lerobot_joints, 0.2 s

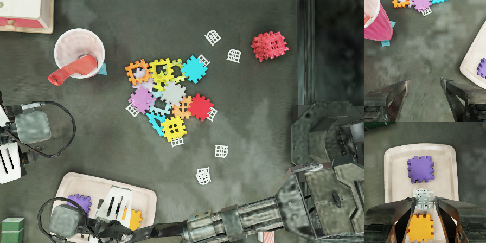R joints 19 35 -16 -11 55 41, -151 72 67, 7 30 -95, 96 -28 -2, 27. L joints -2 -24 56 12 37 -28, 20 204 105, 11 -37 -92, -95 -30 1, 51. Camera 13 3 840, 4 -13 -99, 0 -99 13
{"right_j1.pos": 18.6, "right_j2.pos": 35.4, "right_j3.pos": -15.5, "right_j4.pos": -11.1, "right_j5.pos": 55.0, "right_j6.pos": 40.7, "right_grip.pos": 53, "left_j1.pos": -1.7, "left_j2.pos": -24.2, "left_j3.pos": 56.0, "left_j4.pos": 12.0, "left_j5.pos": 36.5, "left_j6.pos": -28.0, "left_grip.pos": 100}

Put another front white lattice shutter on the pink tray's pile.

{"right_j1.pos": 19.4, "right_j2.pos": 37.7, "right_j3.pos": -16.4, "right_j4.pos": -11.7, "right_j5.pos": 55.0, "right_j6.pos": 42.3, "right_grip.pos": 44, "left_j1.pos": -1.7, "left_j2.pos": -24.2, "left_j3.pos": 56.0, "left_j4.pos": 12.0, "left_j5.pos": 36.5, "left_j6.pos": -28.0, "left_grip.pos": 100}
